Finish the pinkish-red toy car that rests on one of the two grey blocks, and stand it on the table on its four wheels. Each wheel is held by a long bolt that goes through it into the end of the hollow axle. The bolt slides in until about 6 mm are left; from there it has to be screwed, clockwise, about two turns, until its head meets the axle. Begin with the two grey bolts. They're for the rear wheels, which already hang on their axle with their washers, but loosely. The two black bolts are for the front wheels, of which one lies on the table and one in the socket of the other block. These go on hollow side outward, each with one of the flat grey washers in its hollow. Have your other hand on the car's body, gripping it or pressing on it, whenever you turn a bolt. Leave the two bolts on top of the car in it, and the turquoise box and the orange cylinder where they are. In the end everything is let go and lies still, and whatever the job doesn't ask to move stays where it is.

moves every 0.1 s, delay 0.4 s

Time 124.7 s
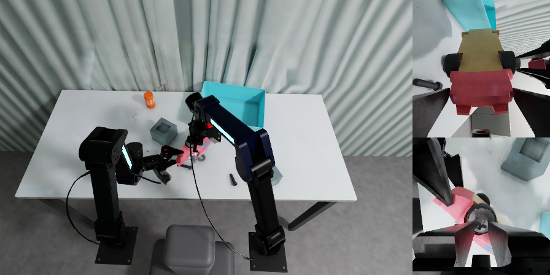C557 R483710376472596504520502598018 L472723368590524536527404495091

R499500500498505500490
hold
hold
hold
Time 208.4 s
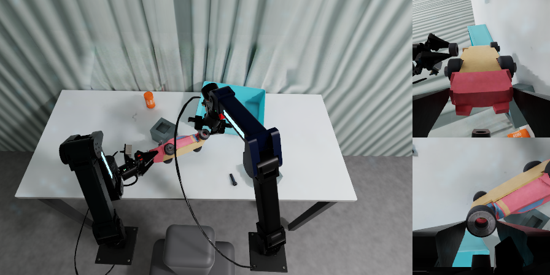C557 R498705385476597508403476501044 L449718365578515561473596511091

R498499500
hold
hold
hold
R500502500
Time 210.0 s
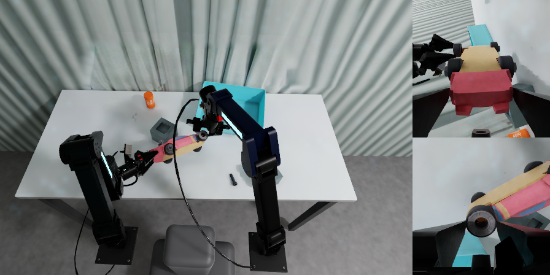C557 R496709385476597508403476499044 L449718365578515561473596511091

R499504500
hold
hold
hold
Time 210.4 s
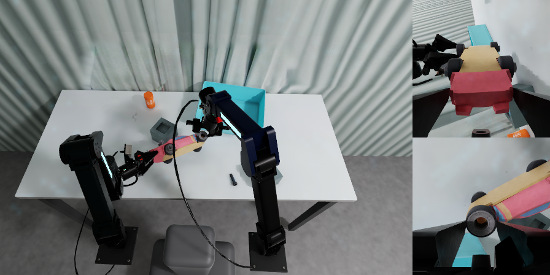C557 R496711386476597509403476499044 L449718365578515561473596511091

R500500500499501499523
R501498500499500499523
R504493498500500499520
R507490497
R515494492500498497500
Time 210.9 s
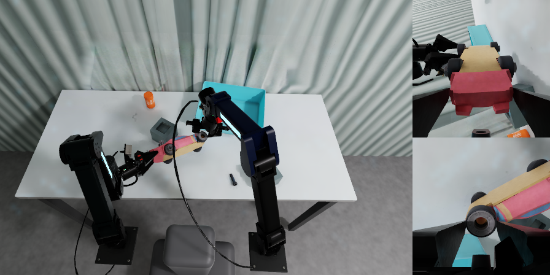C557 R495711386476597509403476499044 L449718365578515561473596511091

R522499488501496496500
R531515479501494494500 L501499502499501500490
R535526476502492493500 L503499504498501499490
R537533471502491493500 L508498508495503497490
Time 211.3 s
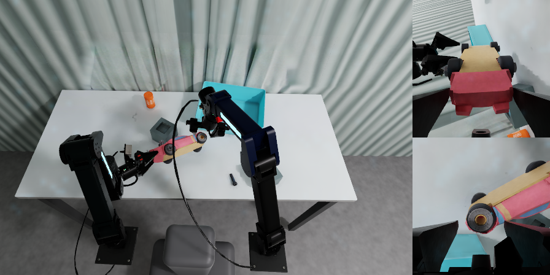C557 R497709384477597508403477499065 L449718365578515561473596511091

R538534469503490493500 L512497512492504495490
R537532465503490493500 L510497510493503495490
R535531464503490493500 L506499506494502496490
R534529460502490493500 L502501503496500498490
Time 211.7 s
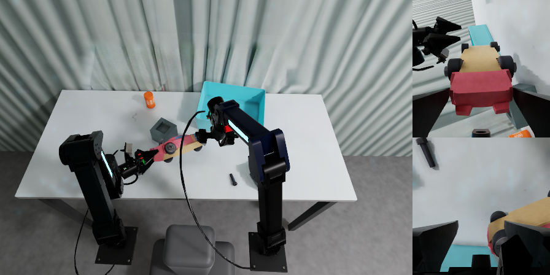C557 R509719373485599505401485492065 L450718366579515559474596510091

R533528458502491494500 L501501501
R532526456502491494500
R531525455502491495500
R519513475502494497500
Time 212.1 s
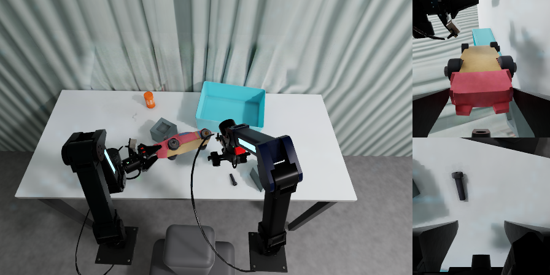C557 R522730359492600503402492481065 L453716369582515556478597506091

R507503495502497499500
R500498507503499500500
R501498503
R501498501
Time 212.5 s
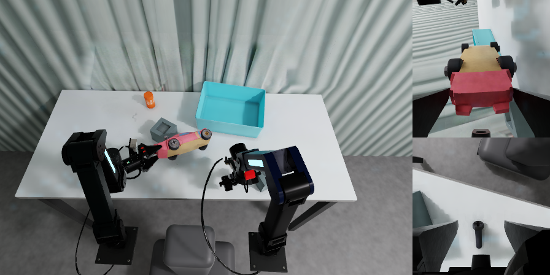C557 R534741341498600502404499472065 L453716369582515556479598505091

hold
hold
hold
hold
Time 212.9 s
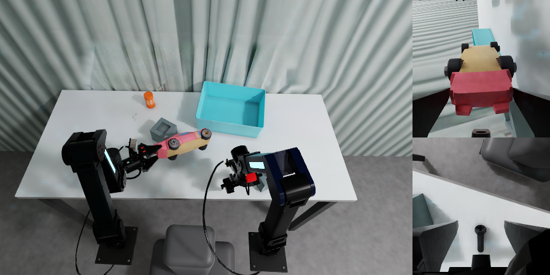C557 R534741341499600504405500470065 L453717369581515556479598504091

hold
R494502507511512499500
R487503515522524499500
R481500522530533502500
R479496526534537506500
